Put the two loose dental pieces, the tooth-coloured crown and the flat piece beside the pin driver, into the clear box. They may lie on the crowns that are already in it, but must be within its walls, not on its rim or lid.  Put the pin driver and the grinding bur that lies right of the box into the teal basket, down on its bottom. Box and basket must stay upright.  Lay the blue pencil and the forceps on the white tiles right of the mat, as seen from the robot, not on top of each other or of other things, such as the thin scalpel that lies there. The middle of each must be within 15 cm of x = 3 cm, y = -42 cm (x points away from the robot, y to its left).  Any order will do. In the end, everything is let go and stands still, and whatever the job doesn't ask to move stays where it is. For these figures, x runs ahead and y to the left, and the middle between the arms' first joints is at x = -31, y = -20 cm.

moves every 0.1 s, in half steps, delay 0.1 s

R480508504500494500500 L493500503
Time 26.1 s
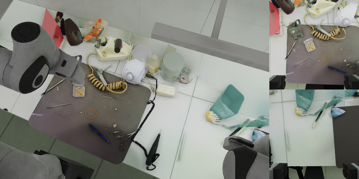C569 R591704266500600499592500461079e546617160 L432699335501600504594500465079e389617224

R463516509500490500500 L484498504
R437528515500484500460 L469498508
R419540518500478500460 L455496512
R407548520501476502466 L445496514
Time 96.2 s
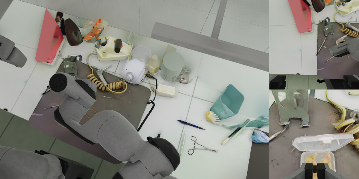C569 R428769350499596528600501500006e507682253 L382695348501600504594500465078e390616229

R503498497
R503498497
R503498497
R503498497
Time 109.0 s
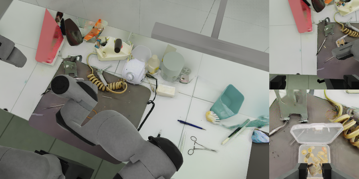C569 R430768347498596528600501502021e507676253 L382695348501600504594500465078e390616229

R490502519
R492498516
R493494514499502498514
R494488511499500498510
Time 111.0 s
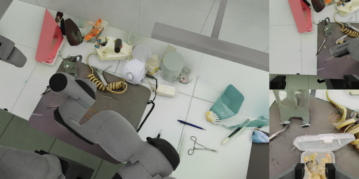C569 R428769349499596528600500502029e507681253 L382695348501600504594500465078e390616229

R540450475495476498495
R554458474492464497495
R563468470490456496496
R565478467488450496495
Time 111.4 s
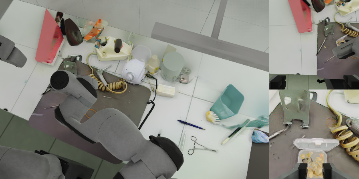C569 R432764349499596527599498513021e509675253 L382695348501600504594500465078e390616229

R564484466488448496495
R561484465488446496505
R559484463490446496500
R557482464490444496500
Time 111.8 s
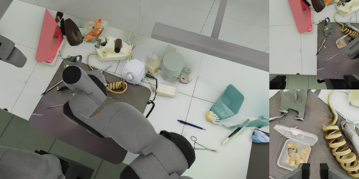C569 R441764348496598520593496536014e515668256 L382695348501600504594500465078e390616229

R556482462491444495500
R557482464491444495500
R557482464491444495500
R557482464491444493500
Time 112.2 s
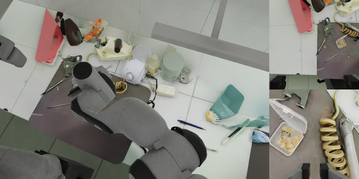C569 R449764347494599513581497559014e521663258 L382695348501600504594500465078e390616229

R557482464491442493500
R558480462492442490500
R556480462492442490500
R556480462492444490500
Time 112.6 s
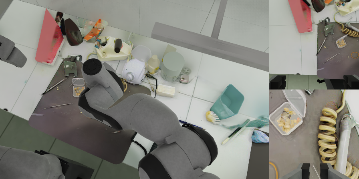C569 R457764346494600507562498578014e528660260 L382695348501600504594500465078e390616229

R556480462492444490500
R555490465492444490500
R553498466493448492500
R539498467495460493500
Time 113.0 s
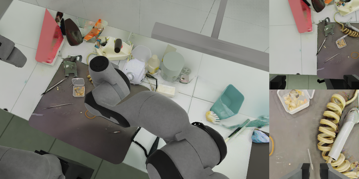C569 R465764344497600501540501592014e532658261 L382695348501600504594500465078e390616229

R525506471498474494500
R512508471500484496500
R505510474501490497500
R502510478501492497500
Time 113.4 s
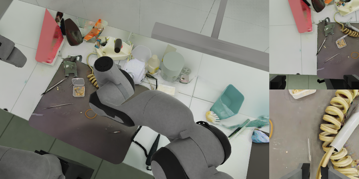C569 R469766343499600498530502596014e535658262 L382695348501600504594500465078e390616229

R501512480502494499500
R502516484502494499500
R501518487504494500500
R502518488504494500500
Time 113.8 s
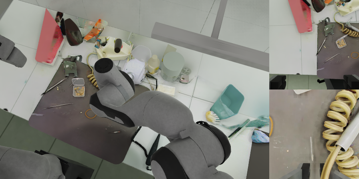C569 R469768341500600497529503596014e535659262 L382695348501600504594500465078e390616229

R500512489504494500500
R498506490504494500500
R499500492504494500500
R497498493505494502500
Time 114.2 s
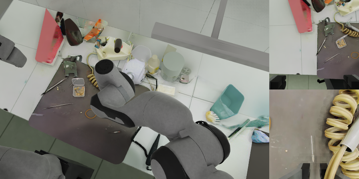C569 R470770341500600496528504596014e535659262 L382695348501600504594500465078e390616229

R497498493505496502500
R497498493505496502500
R498498490
R498496490
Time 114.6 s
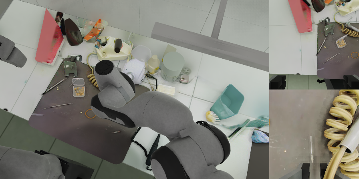C569 R469770341500600498527502596014e535659262 L382695348501600504594500465078e390616229

R499494492
R502492495
R503492497
R503494497
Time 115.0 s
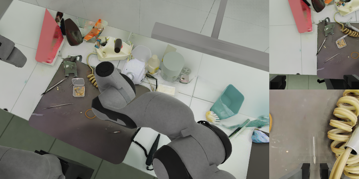C569 R469771340498600498526502597014e536659263 L382695348501600504594500465078e390616229

R501496497
hold
hold
hold
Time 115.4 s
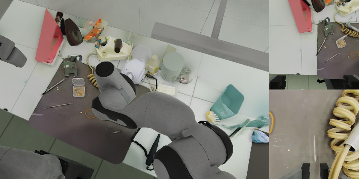C569 R469770340499600499527502596014e536658262 L382695348501600504594500465078e390616229

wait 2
R494510502
R491518504
R487524505
R485528506
R486532508
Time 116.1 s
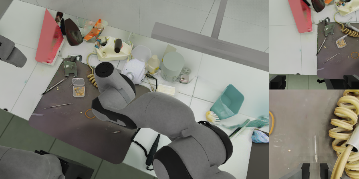C569 R469770339499600498527502596014e536658262 L382695348501600504594500465078e390616229

R489534511
R491530515
R493526516
R492524518
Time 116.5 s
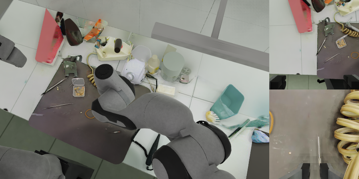C569 R469773338499600498526502596014e536660263 L382695348501600504594500465078e390616229

R492520518
R492520518
R492520516
R492520516
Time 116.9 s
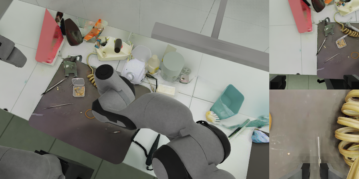C569 R469774338499600498527503596014e536660263 L382695348501600504594500465078e390616229

R492518516
R492518516
R492518518
R494518517
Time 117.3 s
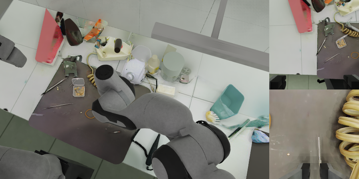C569 R468774338499600498527502596014e535661263 L382695348501600504594500465078e390616229

R493516516
R494512511
R497506508
R498504505
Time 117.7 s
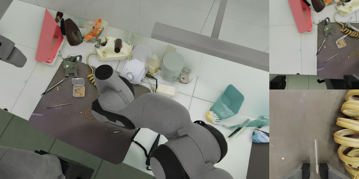C569 R468776340499600498527502596014e534663264 L382695348501600504594500465078e390616229

R498502505
hold
hold
hold
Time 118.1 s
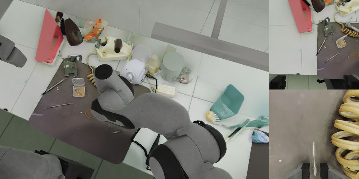C569 R467776340499600499527501596014e534663264 L382695348501600504594500465078e390616229

hold
hold
R501500497499500498495
R501500497499500498495
R501500497499500498495
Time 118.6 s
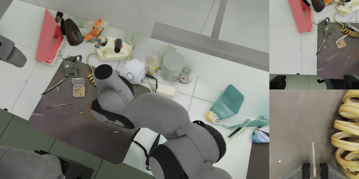C569 R467776341499600499527501596008e534664264 L382695348501600504594500465078e390616229

hold
hold
hold
hold
R501500497499500498495
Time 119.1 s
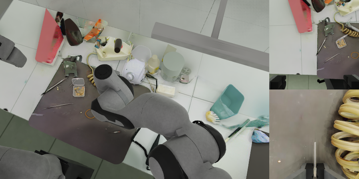C569 R467776341499600499527501596005e534664264 L382695348501600504594500465078e390616229

R501500497500500500495
hold
hold
hold
R504500499500500500508
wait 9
R502480499
R502460499
R503432497
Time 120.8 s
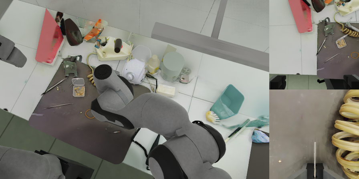C569 R468776340500600499527501596002e534662263 L382695348501600504594500465078e390616229

R503404497
R514394481498496501500
R526394468498494501500
R547414451496492501500
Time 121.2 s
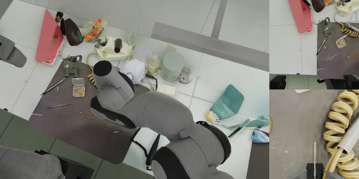C569 R469767341501600501526499596002e536657261 L382695348501600504594500465078e390616229

R563434438494488502500
R577452439495488504500
R583460445496486506500
R585466455499488507500
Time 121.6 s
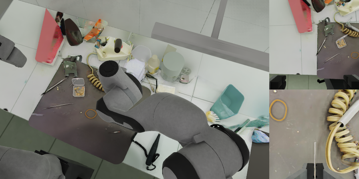C569 R479759335503600500523500597002e542646257 L382695348501600504594500465078e390616229

R586468461499488507500
R584468468499488507500
R583468471499486507500
R581470476499486509500
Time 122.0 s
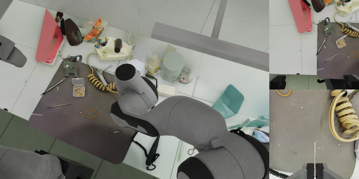C569 R494757331503600499519501598002e549639253 L382695348501600504594500465078e390616229

R581470480499486509500
R581472482501488508500
R580474485501488508500
R579474487501488508500
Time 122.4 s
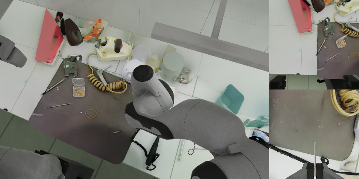C569 R509755329503600498514501599002e556633249 L382695348501600504594500465078e390616229

R578476490501486508500
R578476495501486508500
R578476496501486508500
R577476499501488508500
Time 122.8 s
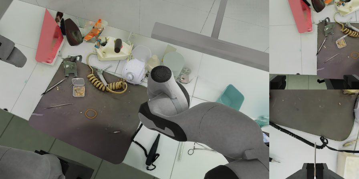C569 R523754328503600498509502600002e561630245 L382695348501600504594500465078e390616229

R578478501501488508500
R577478503503488507500
R578480505503486507500
R577480508503486507500
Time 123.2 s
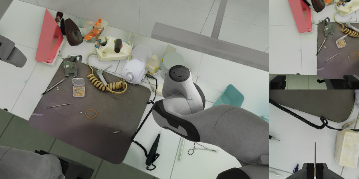C569 R540752328503600498504502600002e567628242 L382695348501600504594500465078e390616229

R577480510503486507500
R578480512503488507500
R579482513503488507500
R578482516503488507500
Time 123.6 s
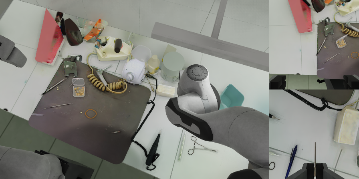C569 R552752328503600498500502600002e571627240 L382695348501600504594500465078e390616229

R580482517503486507500
R580482522502486506500
R581482525502488506500
R583482529502488506500
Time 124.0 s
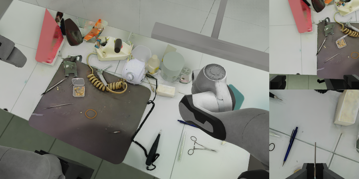C569 R568751329502600498495502600002e576627238 L382695348501600504594500465078e390616229

R584484531502488506500
R584486533500488506500
R584488533500486506500
R583492535499486507500
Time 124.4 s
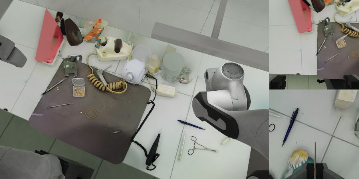C569 R581749330503600499491501600002e579627237 L382695348501600504594500465078e390616229

R584494537499488507500
R585502539499488507500
R586508541499488509500
R579528541499488509500
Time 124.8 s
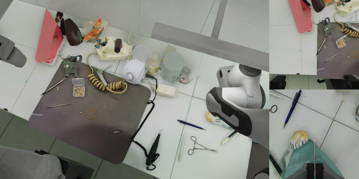C569 R595748331503600499486502599002e584628237 L382695348501600504594500465078e390616229

R570544541499490509500
R545540538501492508500
R529548534500494506500
R516550534501494504500
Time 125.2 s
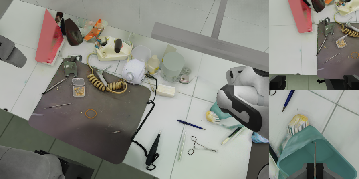C569 R605753333502600498484502599002e589633239 L382695348501600504594500465078e390616229

R512548534503494503500
R510542535503494503500
R507538534505494502500
R505532533504494500500
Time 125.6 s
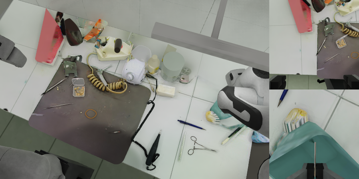C569 R607759333500600496484503599002e592637242 L382695348501600504594500465078e390616229

R503528533504494500500
R502524532504494500500
R502522532504496500500
R502522532506496500500
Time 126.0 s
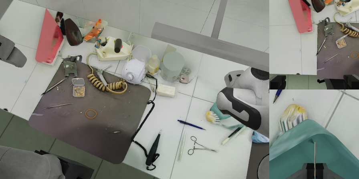C569 R607763333500600496483504599002e593639244 L382695348501600504594500465078e390616229

R504522531506496500500
R502518532506496500514
R501512530504496500509
R501506530504496500506
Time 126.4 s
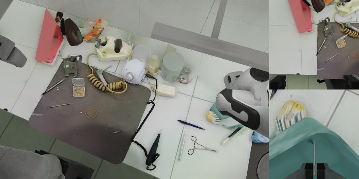C569 R607766333500600497483503598010e593640245 L382695348501600504594500465078e390616229

R501502530
R501502530
R501502530
R502504525
